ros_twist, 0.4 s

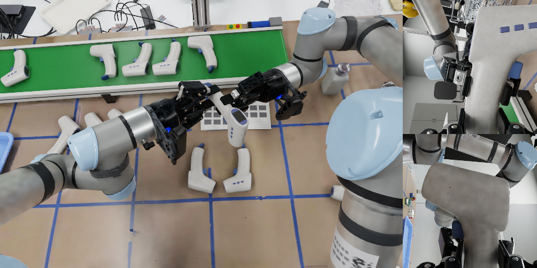R 482 -46 286, -48 85 23, 6 -23 97, 40. L 508 -23 287, 51 -83 -25, -26 13 -96, 38. Camera 178 -13 815, 40 4 -91, -3 -100 -5

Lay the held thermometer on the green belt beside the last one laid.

right_twist: {linear: {x: 0.001, y: 0.000, z: 0.000}, angular: {x: 0.00, y: 0.00, z: 0.00}}
right_gripper: {position: 0.058}
left_twist: {linear: {x: 0.000, y: 0.002, z: -0.002}, angular: {x: 0.00, y: 0.01, z: 0.00}}
left_gripper: {position: 0.000}
